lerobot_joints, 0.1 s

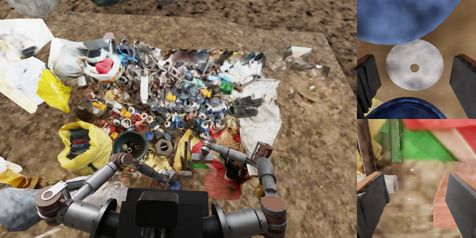R joints -45 67 20 -83 51 83 66, 370 -215 157, 0 0 -100, 0 -100 0, 48. L joints 26 108 53 -61 -83 38 21, 246 18 20, 0 -2 -100, -79 61 -1, 56. Camera -3 -42 1522, 47 0 -88, 4 -100 2
{"right_j1.pos": -44.7, "right_j2.pos": 66.5, "right_j3.pos": 20.2, "right_j4.pos": -83.0, "right_j5.pos": 50.8, "right_j6.pos": 83.3, "right_j7.pos": 66.1, "right_grip.pos": 67, "left_j1.pos": 26.4, "left_j2.pos": 108.0, "left_j3.pos": 52.6, "left_j4.pos": -61.2, "left_j5.pos": -83.0, "left_j6.pos": 38.3, "left_j7.pos": 20.7, "left_grip.pos": 78}

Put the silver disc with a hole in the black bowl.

{"right_j1.pos": -44.7, "right_j2.pos": 66.5, "right_j3.pos": 20.2, "right_j4.pos": -83.0, "right_j5.pos": 50.8, "right_j6.pos": 83.3, "right_j7.pos": 66.1, "right_grip.pos": 66, "left_j1.pos": 26.9, "left_j2.pos": 108.1, "left_j3.pos": 52.7, "left_j4.pos": -60.6, "left_j5.pos": -83.1, "left_j6.pos": 38.3, "left_j7.pos": 21.1, "left_grip.pos": 78}
